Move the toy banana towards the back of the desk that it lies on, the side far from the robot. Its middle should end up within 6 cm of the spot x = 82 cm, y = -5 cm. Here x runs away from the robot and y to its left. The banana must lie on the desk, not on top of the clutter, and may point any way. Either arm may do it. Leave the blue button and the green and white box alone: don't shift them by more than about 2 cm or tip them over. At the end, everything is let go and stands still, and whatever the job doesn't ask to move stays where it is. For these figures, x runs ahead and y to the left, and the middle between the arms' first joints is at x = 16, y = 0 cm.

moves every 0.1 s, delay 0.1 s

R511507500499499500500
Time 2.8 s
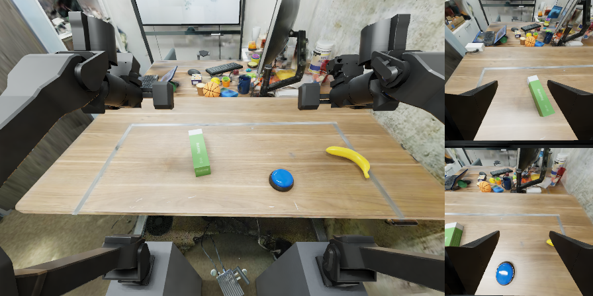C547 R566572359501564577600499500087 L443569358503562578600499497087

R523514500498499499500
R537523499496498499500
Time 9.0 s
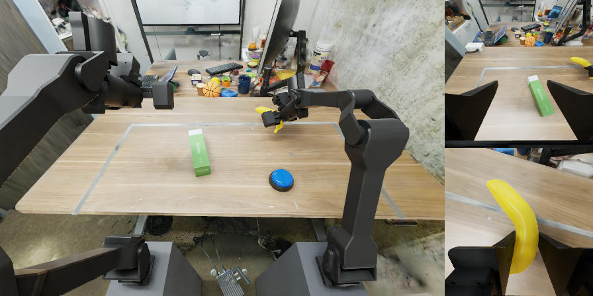C547 R554625407491579560596491526030 L443569358503562578600499497086

R444510536502499500490
R450514533502499500490
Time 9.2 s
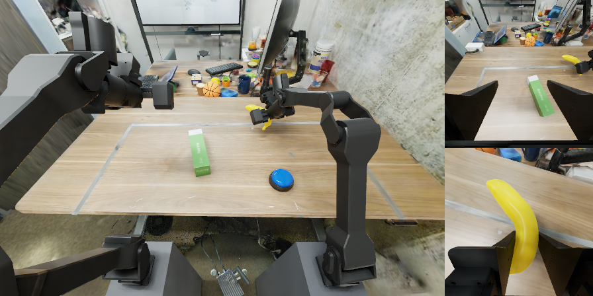C547 R543627415490578562596491527030 L443569358503562578600499497086

R456517530
R469518523
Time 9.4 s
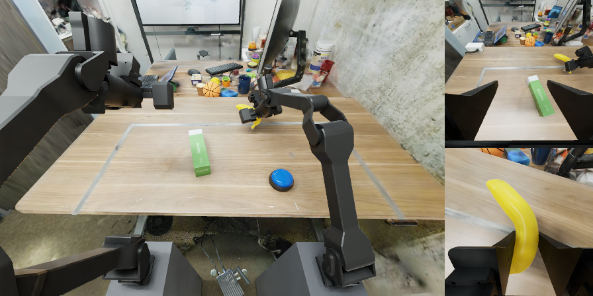C547 R533631421490577562596490528030 L443569358503562578600499497086

R479515517
R488512510
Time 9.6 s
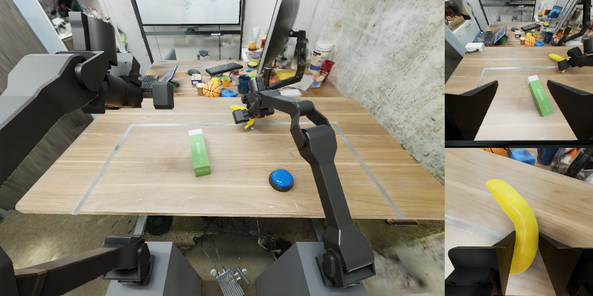C547 R527635425490577562596490528030 L443569358503562578600499497086

R493510507
R497509504
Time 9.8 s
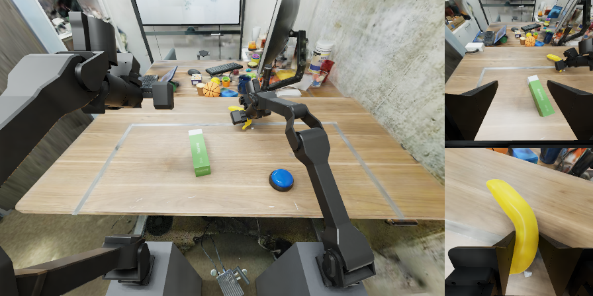C547 R525637427490577562596490528030 L443569358503562578600499497086

R498506503
R499504501
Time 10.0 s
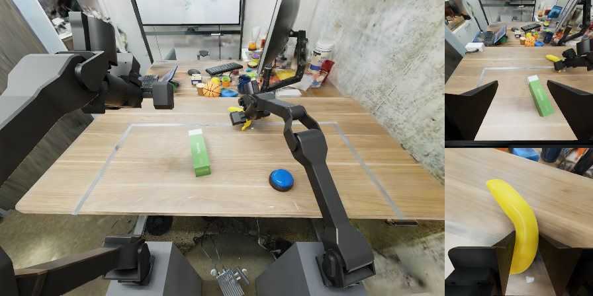C547 R525639428490577563596490528030 L443569358503562578600499497086

R499502500
R499503499
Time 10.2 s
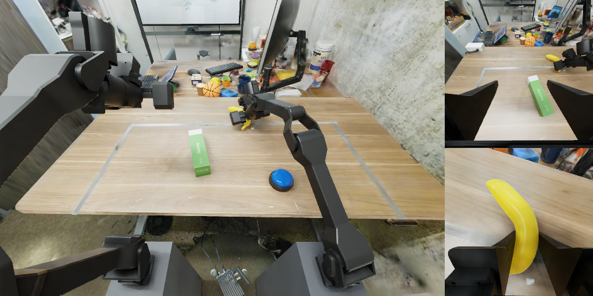C547 R525639428490577563596490528030 L443569358503562578600499497086

hold
R500502500
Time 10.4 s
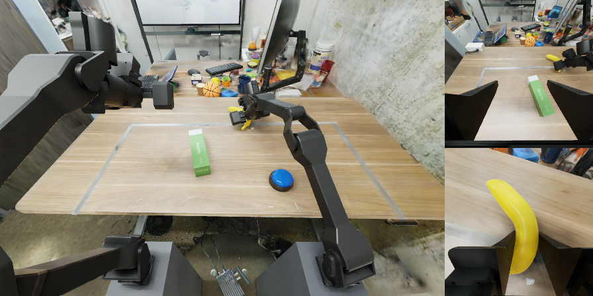C547 R525638428490577563596490527030 L443569358503562578600499497086

hold
hold
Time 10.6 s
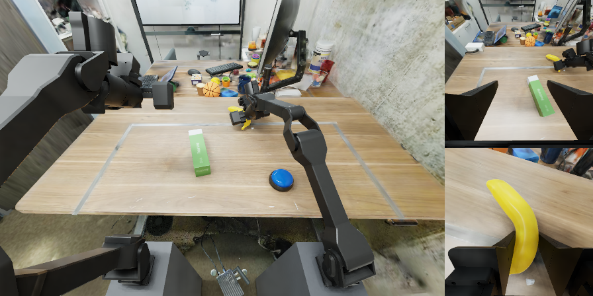C547 R525638428490577563596490527030 L443569358503562578600499497086

hold
hold
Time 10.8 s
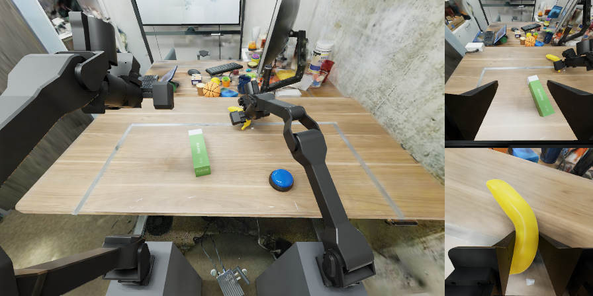C547 R525639428490577563596490527030 L443569358503562578600499497086

R500501499500500500540
R500501499500500500540
R500501500500500500540
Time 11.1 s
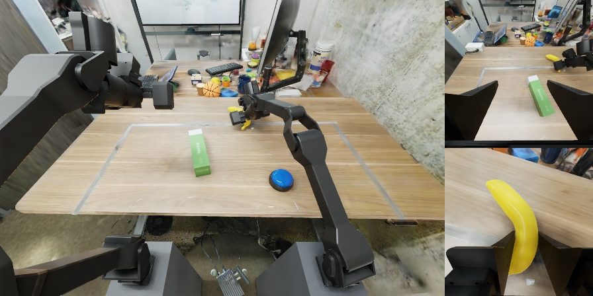C547 R525639428490577563596490527043 L443569358503562578600499497086

R500499501500500500532
R498499500500499500513
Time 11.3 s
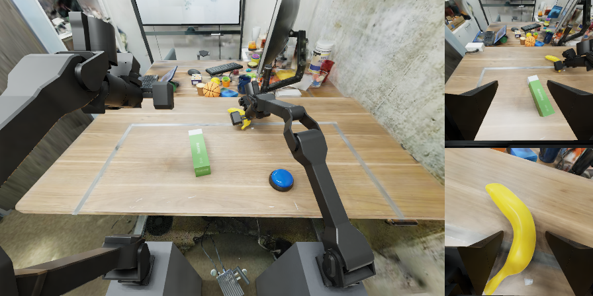C547 R525639428491577563596490527075 L443569358503562578600499497086

R499500500500500500508
hold
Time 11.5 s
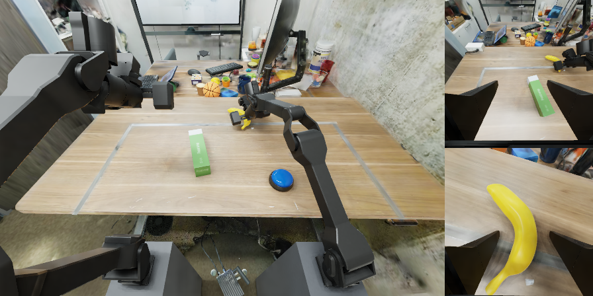C547 R525639428490577563596490527087 L443569358503562578600499497086

hold
hold
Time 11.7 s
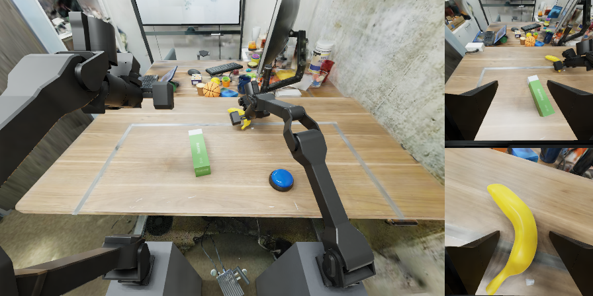C547 R525639428490577563596490527086 L443569358503562578600499497086

hold
R501490496
R501478492
R503466485
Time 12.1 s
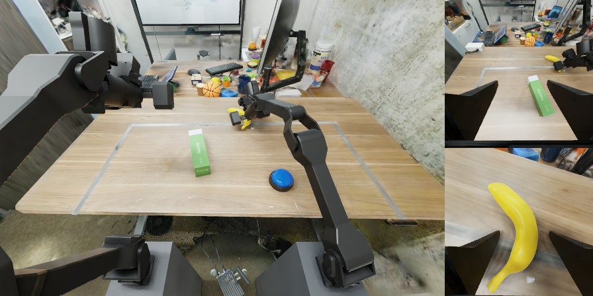C547 R525638427490578562596490527086 L443569358503562578600499497086

R505456481
R506456476
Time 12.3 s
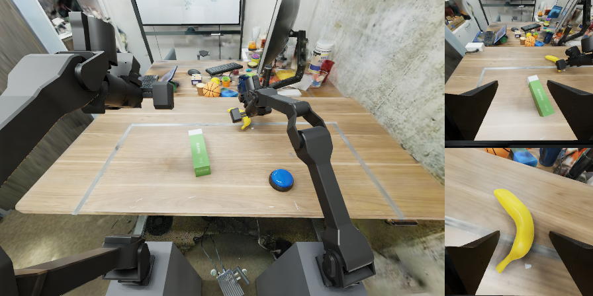C547 R525630424490578562596490528086 L443569358503562578600499497086

R506459474
R504468479
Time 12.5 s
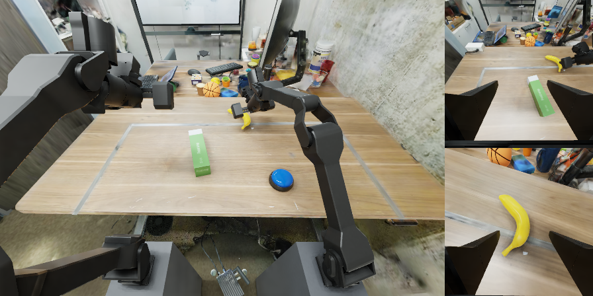C547 R526622419490578562596490528086 L443569358503562578600499497086

R504476484
R502488492
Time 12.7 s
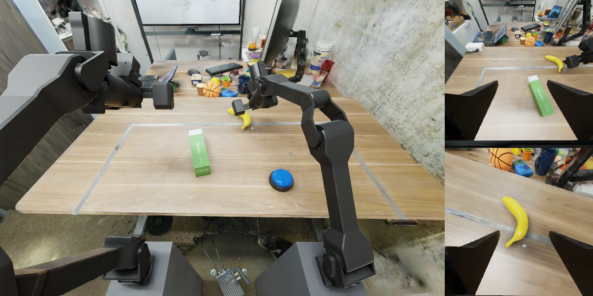C547 R526616415490577562596490528086 L443569358503562578600499497086

R502495497
R502497500
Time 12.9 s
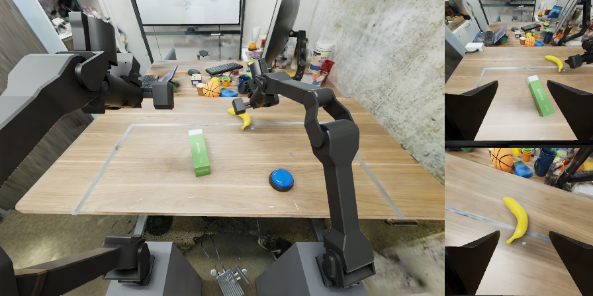C547 R526614414490577562596490528086 L443569358503562578600499497086

R502498501
R501497501
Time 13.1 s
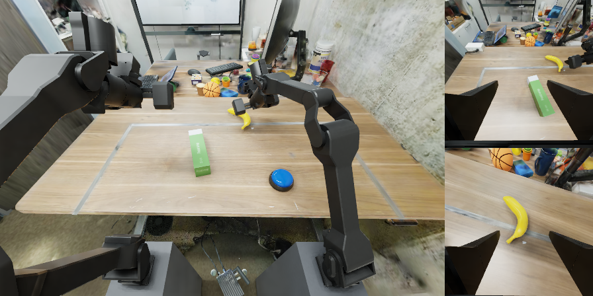C547 R526614414490578562596490528086 L443569358503562578600499497086

R501496501
hold
